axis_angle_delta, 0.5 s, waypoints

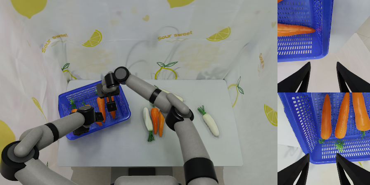R 462 174 179, 16 3 -99, -25 97 -1, 47. L 273 315 168, -20 29 -94, -92 -39 8, 46. Camera 35 24 1194, 39 0 -92, 1 -100 0

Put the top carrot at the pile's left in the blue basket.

right position: 0.0 0.0 0.0; rotation: 0.62 -0.35 0.70 0.1; gripper: 4.8
left position: -0.2 0.0 -0.1; rotation: 0.41 0.87 -0.27 0.5; gripper: 4.6
